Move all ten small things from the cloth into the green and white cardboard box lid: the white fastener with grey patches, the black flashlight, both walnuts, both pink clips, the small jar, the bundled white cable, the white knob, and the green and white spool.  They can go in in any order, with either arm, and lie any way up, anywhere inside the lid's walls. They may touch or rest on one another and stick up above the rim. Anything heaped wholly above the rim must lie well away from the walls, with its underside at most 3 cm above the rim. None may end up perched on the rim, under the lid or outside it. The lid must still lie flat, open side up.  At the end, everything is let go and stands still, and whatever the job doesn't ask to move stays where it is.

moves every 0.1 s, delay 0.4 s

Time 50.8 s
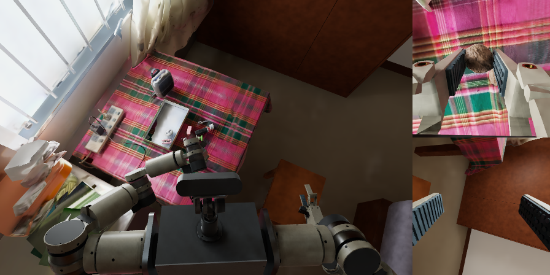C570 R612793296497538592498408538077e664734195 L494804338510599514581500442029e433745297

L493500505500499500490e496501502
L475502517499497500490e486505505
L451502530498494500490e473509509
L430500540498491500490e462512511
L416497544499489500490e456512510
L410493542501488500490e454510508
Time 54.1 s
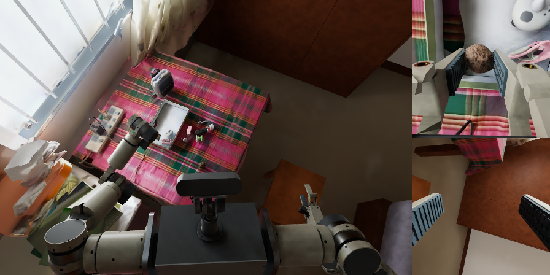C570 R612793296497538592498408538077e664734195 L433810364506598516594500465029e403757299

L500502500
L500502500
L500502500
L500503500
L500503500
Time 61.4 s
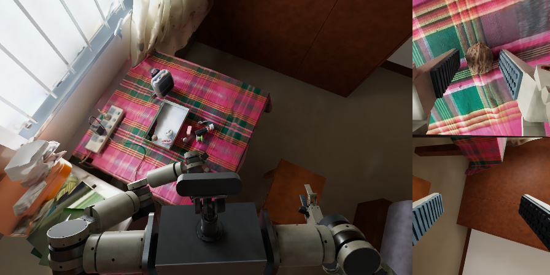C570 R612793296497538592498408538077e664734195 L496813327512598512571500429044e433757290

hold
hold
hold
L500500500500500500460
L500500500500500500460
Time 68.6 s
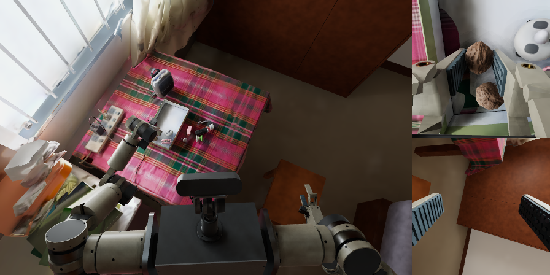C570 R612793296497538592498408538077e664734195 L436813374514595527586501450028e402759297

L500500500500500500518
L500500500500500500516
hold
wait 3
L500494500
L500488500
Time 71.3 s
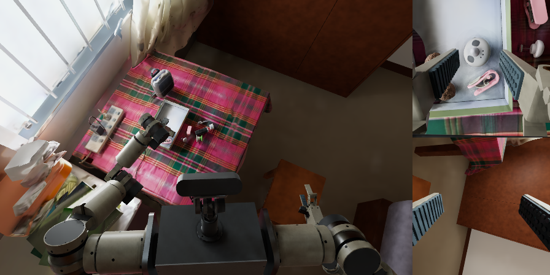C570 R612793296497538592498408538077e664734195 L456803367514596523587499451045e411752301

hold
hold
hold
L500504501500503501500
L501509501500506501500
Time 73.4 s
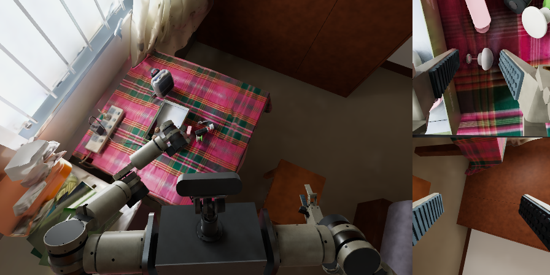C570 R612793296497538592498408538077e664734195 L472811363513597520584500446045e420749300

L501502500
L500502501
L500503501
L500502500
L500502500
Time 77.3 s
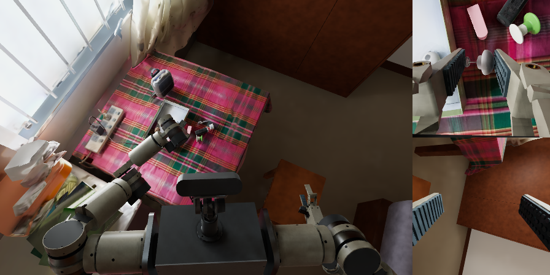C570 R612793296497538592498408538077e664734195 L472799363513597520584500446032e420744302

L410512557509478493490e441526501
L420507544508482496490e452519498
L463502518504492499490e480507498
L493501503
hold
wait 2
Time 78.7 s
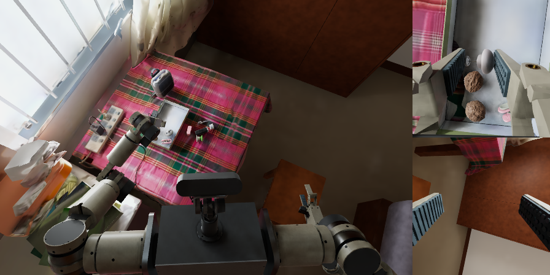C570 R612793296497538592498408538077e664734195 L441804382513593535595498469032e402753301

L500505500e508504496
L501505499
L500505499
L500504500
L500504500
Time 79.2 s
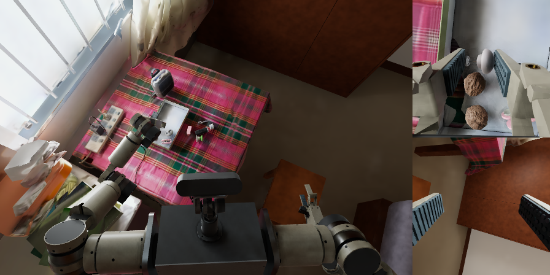C570 R612793296497538592498408538077e664734195 L440807382513593535595498469032e403755300

L500503500
L500503500
L499503500
L499503499
L500502500
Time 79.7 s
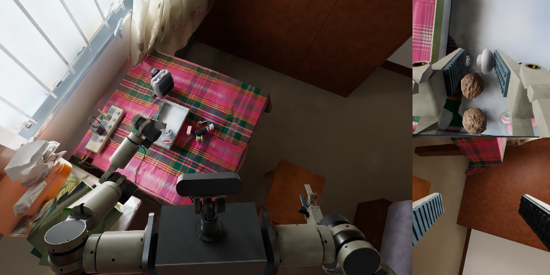C570 R612793296497538592498408538077e664734195 L441810382513593535595498469032e403756299

L500502500
L500502500
L500503500e506501498
L500503500e506501498
L501503499
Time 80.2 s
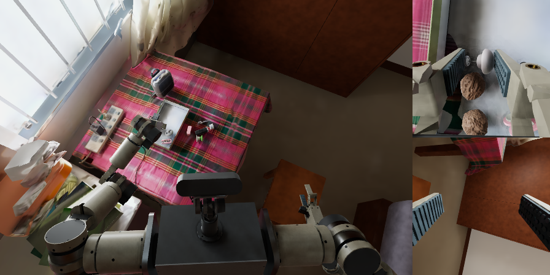C570 R612793296497538592498408538077e664734195 L441811382513593535595498469032e403757299

L500502500
L500502500
hold
hold
hold
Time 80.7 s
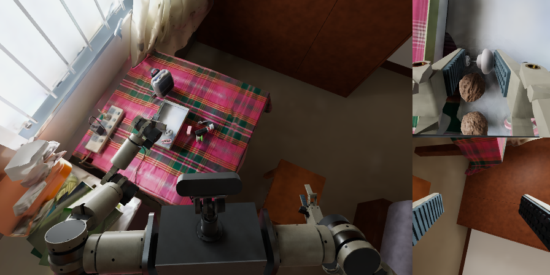C570 R612793296497538592498408538077e664734195 L441812382513593535595498469032e405758298

hold
hold
L500500500500500500514
L500500500500500500509
L500500500500500500507
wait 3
L500494500
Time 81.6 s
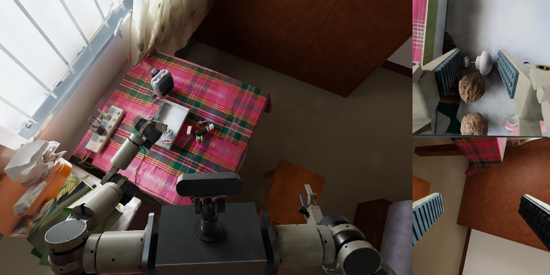C570 R612793296497538592498408538077e664734195 L441813382513593535595498469040e405758298

L500488500
L500486501
L500486500
L500491500
L500491501
L500487500
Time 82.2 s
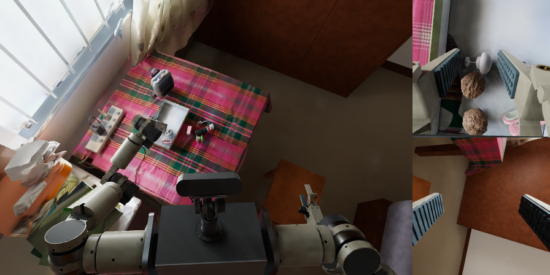C570 R612793296497538592498408538077e664734195 L441810382513593535595498469040e405757299

L501485500
L501486501
L500491501
L500497500
hold
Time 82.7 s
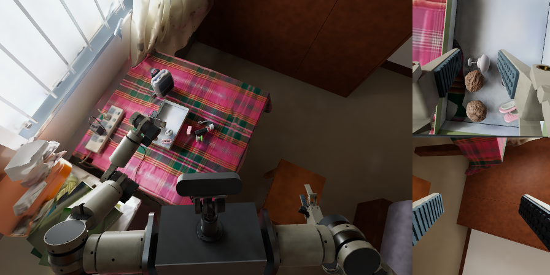C570 R612793296497538592498408538077e664734195 L440803382513593535595498469040e405754300

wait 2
L508501498e504499500
L528504493500499501500e513499499
L551506486501499501500e523499497
L565505480503499500500e528500494
L567502477505499499500e529500493
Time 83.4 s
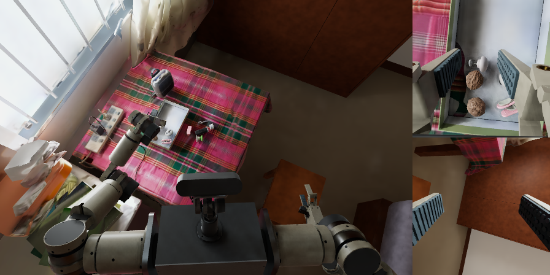C570 R612793296497538592498408538077e664734195 L441800382513593535595498469040e406753301

L557499478505499499500e525499493
L536499485e517498496
L514500494e507498498
L503500499
hold
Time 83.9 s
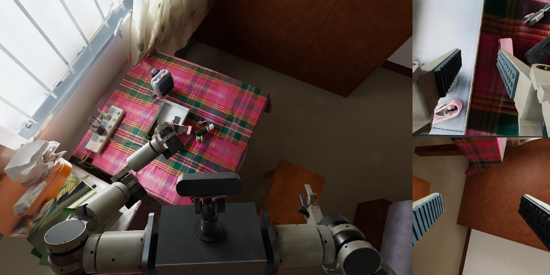C570 R612793296497538592498408538077e664734195 L470802374512591541596500472040e417752299

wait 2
L501504502500500500494
L503509503500500500494
L503509503
L502507502
L501506502
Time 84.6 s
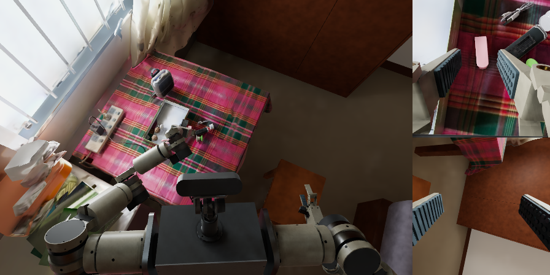C570 R612793296497538592498408538077e664734195 L477803371512590542596500472039e421752298

L501507503
L500507503
L500506502
L501505502
L501505502
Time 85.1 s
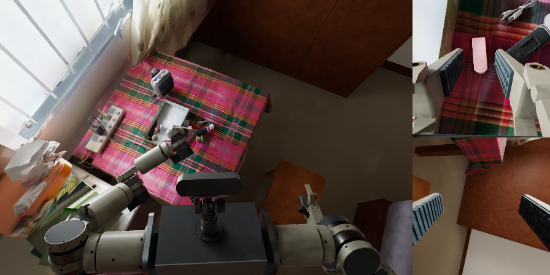C570 R612793296497538592498408538077e664734195 L478807373512590542596500472035e422752298

L500504502
L500503502
L501503502
L501503501
L500503501
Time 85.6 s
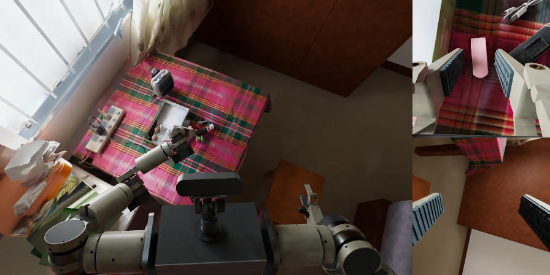C570 R612793296497538592498408538077e664734195 L478810374512590542596500472035e423751298

L500503501
L500502501
L500502501
L501502501
L501502501
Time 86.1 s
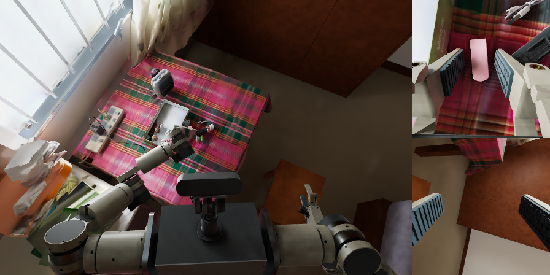C570 R612793296497538592498408538077e664734195 L478811375512590542596500472035e423751298

L500502501
L500502501
L500502501
L500502501
L500502501
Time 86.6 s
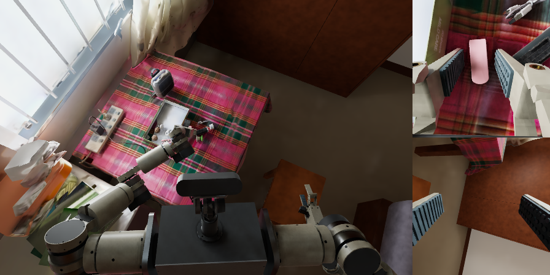C570 R612793296497538592498408538077e664734195 L479812376512590542596500472035e424751298

L501502501
hold
hold
hold
hold
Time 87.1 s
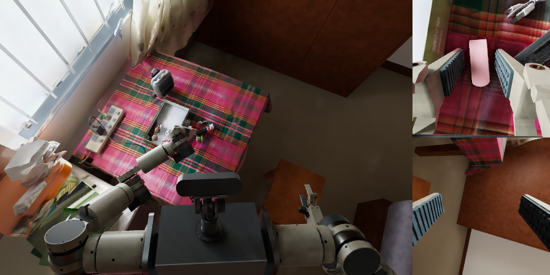C570 R612793296497538592498408538077e664734195 L479814376512590542596500472035e424751298

L500500500500500500466
L500500500500500500466
L500500500500500500477
L500500500500500500484
L500500500500500500484
L500500500500500500484
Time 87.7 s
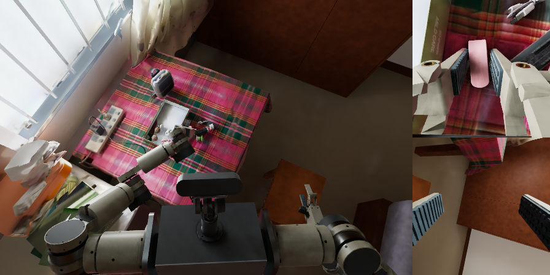C570 R612793296497538592498408538077e664734195 L479814376512590542596500472020e424750298

L500494500
L500488500
L500486500
L500486500
L500486500
L500489500
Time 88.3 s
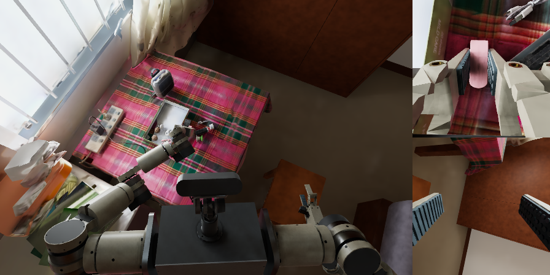C570 R612793296497538592498408538077e664734195 L479812376512590542596500472017e424750298

L500489501
L500487501
L501486500
L501487500
L500486500
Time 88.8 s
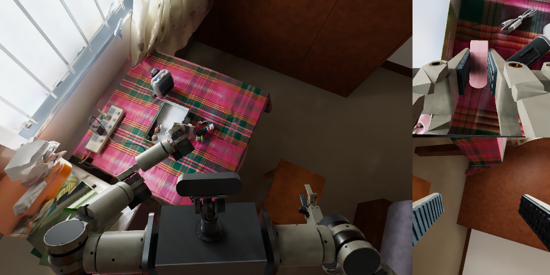C570 R612793296497538592498408538077e664734195 L479805376512590542596500472017e424748300

L500490500
L500496500
L500499500
hold
hold
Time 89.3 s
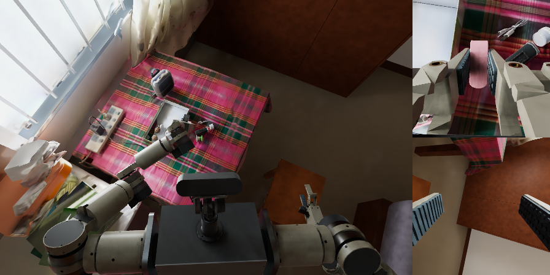C570 R612793296497538592498408538077e664734195 L479798376512590542596500472017e424745301

L492503506501500499490e492506500
L469510519502500496490e473518501
L441514532504500495490e454528500
L422512537507499496490e444530497
L421506533508499498490e447525494
L446501520506499500490e466514494
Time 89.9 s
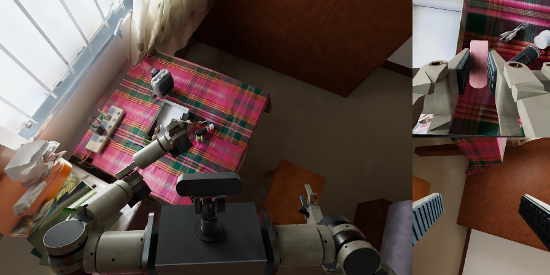C570 R612793296497538592498408538077e664734195 L475798379514589543596499472017e421747301

L477500508e486506497
L496501501
hold
hold
hold
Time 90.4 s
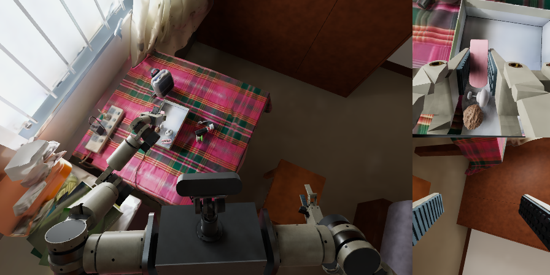C570 R612793296497538592498408538077e664734195 L442802393517583553596498472017e399758299

L500504500
L500507500
L500508500
L500508500
L499507500
L499506500e508506495
L500506500e509506494
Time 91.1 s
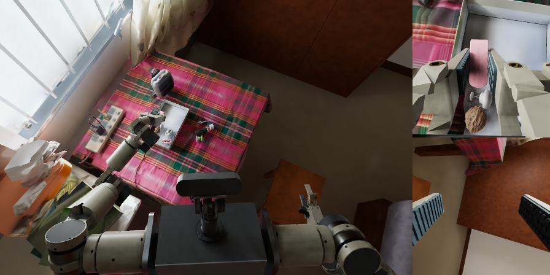C570 R612793296497538592498408538077e664734195 L442804393517583553596498472017e399759298

L502506499
L500504499
L500504500
L500504500
L500503500
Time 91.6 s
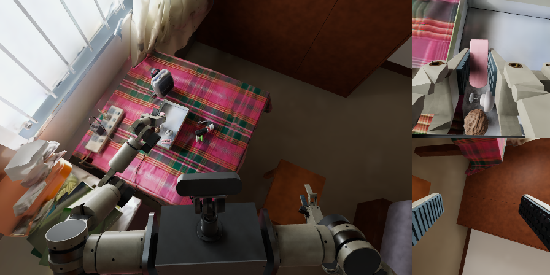C570 R612793296497538592498408538077e664734195 L442807393517583553596498472017e401761296

L500503500
L500503500e505503497
L500503500e506503496
L500502499
L500502500
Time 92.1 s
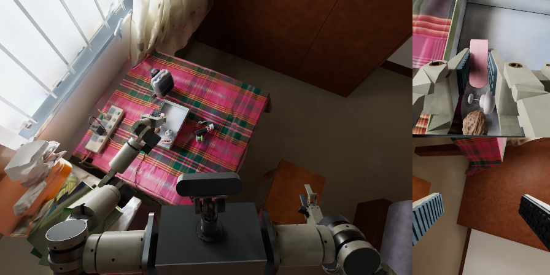C570 R612793296497538592498408538077e664734195 L442809393517583553596498472017e401762296

L500503500
L500503500
L500502500
L500502500
L500503500
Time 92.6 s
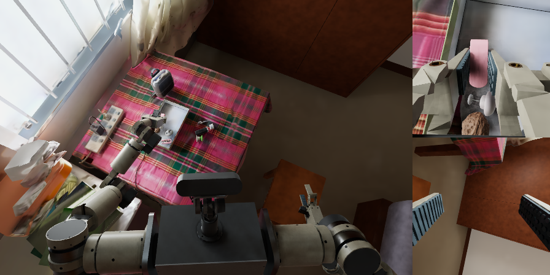C570 R612793296497538592498408538077e664734195 L442810393517583553596498472017e403763295

L500503500
hold
hold
hold
hold
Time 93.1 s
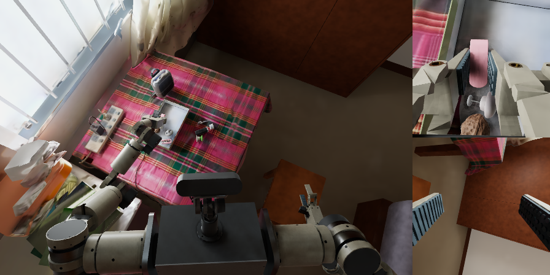C570 R612793296497538592498408538077e664734195 L442811393517583553596498472017e403763295

hold
L500500499500500500520
L500500500500500500520
L500500500500500500517
hold
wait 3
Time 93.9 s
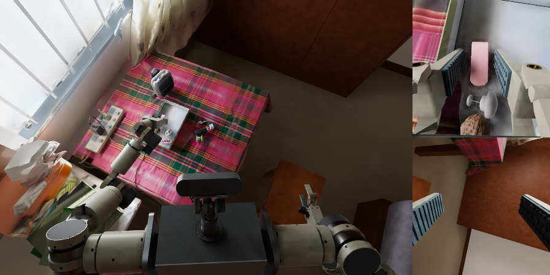C570 R612793296497538592498408538077e664734195 L442812393517583553596498472034e403763295

L500494500
L500488500
L500486501
L500486501
L500485500
L500485500
L500486501
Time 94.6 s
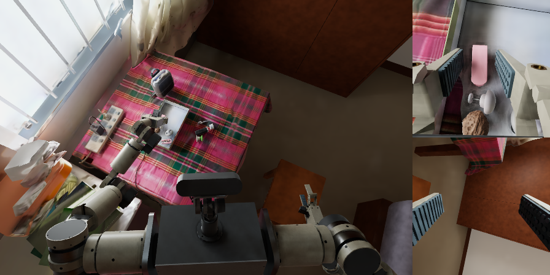C570 R612793296497538592498408538077e664734195 L442809393517583553596498472036e403762295

L500489500
L500495500
hold
hold
hold
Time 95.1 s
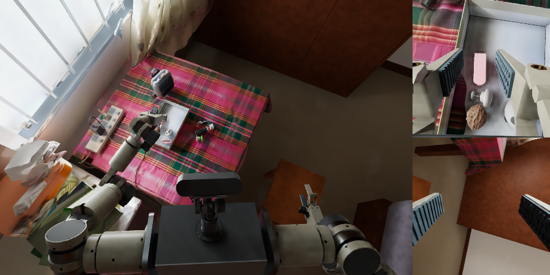C570 R612793296497538592498408538077e664734195 L442801393517583553596498472036e403760297

L511501499501505499500e500502499
L537503495504516497500e500505496
L565505487508527495500e500510493
L579503478511533493500e500513490
L579499472513532491500e500514490
L565496472512525492500e500512491
L539497480507515495500e500507494
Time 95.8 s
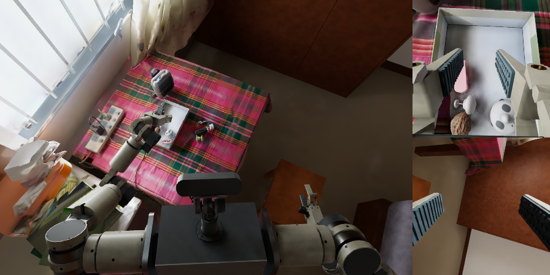C570 R612793296497538592498408538077e664734195 L454801391530579553589497455036e403761296

L514499492502505498500e500503498
L502501499
hold
hold
hold
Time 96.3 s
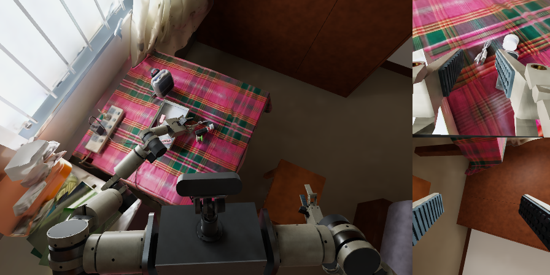C570 R612793296497538592498408538077e664734195 L486800381561564547561500421036e403766292

hold
L502505499500498500500
L505510498500496500500
L508511501
L509510504
L508508506
L507507506
L506506505
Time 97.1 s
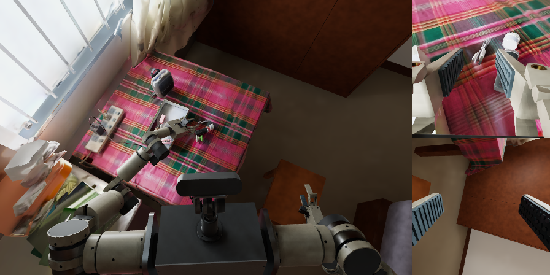C570 R612793296497538592498408538077e664734195 L488803381559564549564500423036e405767291

L505505504
L504505504
L504504504
L505504503
L504504503
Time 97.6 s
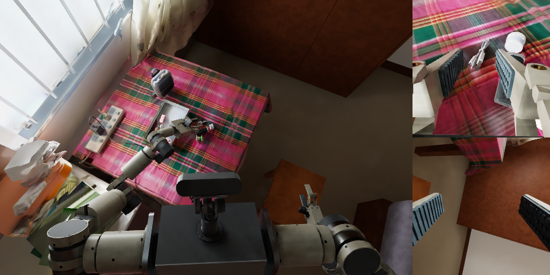C570 R612793296497538592498408538077e664734195 L492807384559564549564500423036e409765292

L503503503e498495505
L503503503e498495505
L502503503
L503503502
L503502502
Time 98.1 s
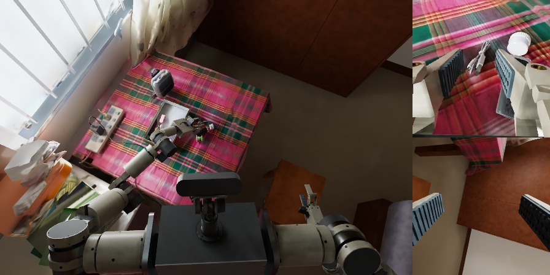C570 R612793296497538592498408538077e664734195 L494809385559564549564500423036e411764293

L502502502
L501502502
L501501501
L502501501
L502502501
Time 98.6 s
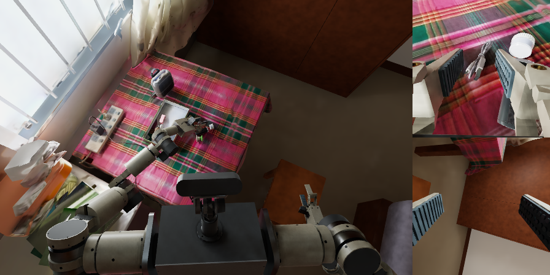C570 R612793296497538592498408538077e664734195 L495811387559565549564500423036e412762294

L501501501
L501501502e497496504
L501501502e497496504
L500502501
L501502501
